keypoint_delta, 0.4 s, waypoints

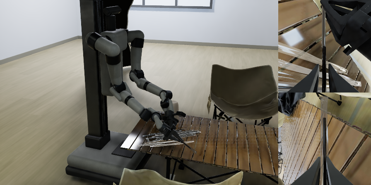R 233 808 1438, 81 46 -36, -56 79 -26, 9. L 180 812 1544, -4 59 -81, -71 -58 -39, 14. Base. Camera 875, 0 34 94, 100 0 0

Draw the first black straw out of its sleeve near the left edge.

R500500500509486503491511495 L501499497510508506490491495 B500500500
